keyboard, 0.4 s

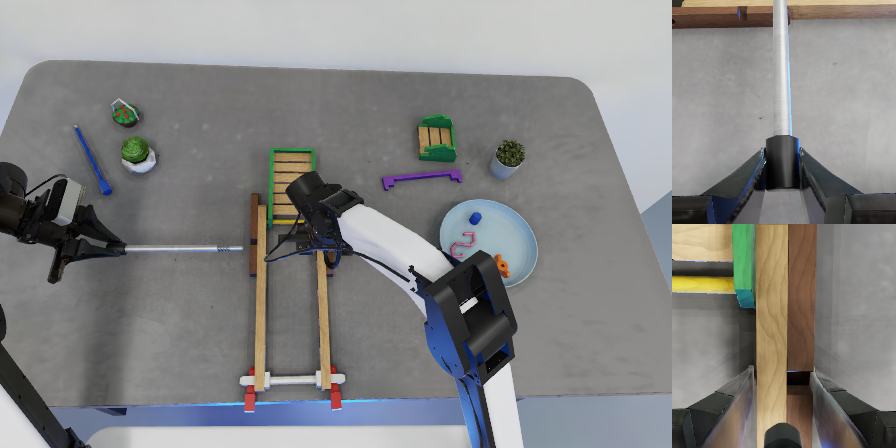R 40 826 401, -1 97 26, 100 0 5, 32. L -317 740 344, 72 70 2, 4 -2 -100, 20. Camera 842, 7 88 48, 100 -8 0

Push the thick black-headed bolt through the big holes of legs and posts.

R> x1 L> f40 x20
